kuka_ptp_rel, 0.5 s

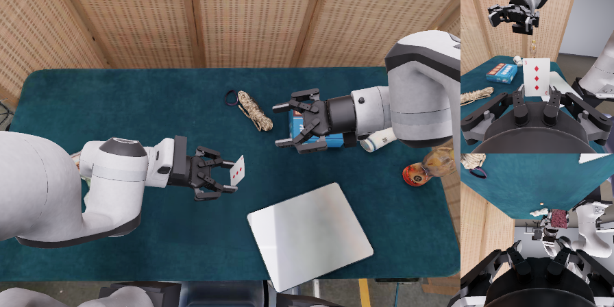R joints -25 0 16 -137 66 95 -5, 439 -92 295, -9 94 -34, -99 -10 -2, 74. L joints -17 -3 10 -159 -91 115 103, 348 10 181, 7 -92 -38, -99 -12 11, 53. Camera 133 -20 868, 37 5 -93, 9 -100 -2

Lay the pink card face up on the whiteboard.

R: PTP_REL {A1 0.43, A2 -3.46, A3 0.72, A4 7.05, A5 -13.81, A6 4.83, A7 11.37}
R: GRIP(74.4)
L: PTP_REL {A1 -9.51, A2 -3.90, A3 -13.27, A4 -0.20, A5 -2.34, A6 21.15, A7 -19.51}
L: GRIP(12.4)
